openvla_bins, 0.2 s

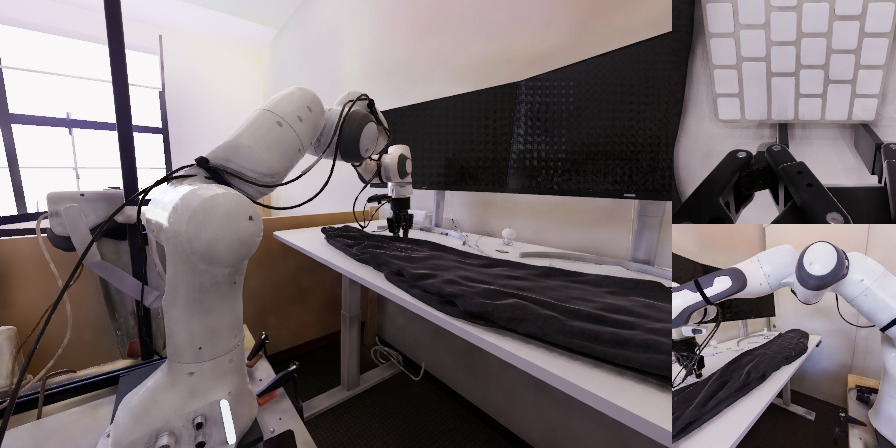R 249 60 1033, 6 99 15, 74 -14 65, 53. Camera 242, 0 -99 -17

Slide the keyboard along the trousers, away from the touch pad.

127 125 129 128 127 128 153
